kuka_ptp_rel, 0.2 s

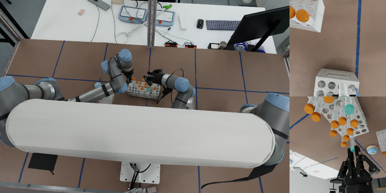R joints 33 -56 103 -40 92 203, 504 0 301, 49 68 -55, -81 58 0, 36. L joints -43 -137 -87 -86 -119 -150, 546 129 146, 2 -2 -100, 100 3 2, 20. Camera -151 -27 1394, 42 3 -91, 7 -100 0

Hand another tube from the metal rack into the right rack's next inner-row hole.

L: PTP_REL {A1 -0.44, A2 -0.84, A3 -0.67, A4 2.46, A5 -0.20, A6 0.72}
L: GRIP(0.0)
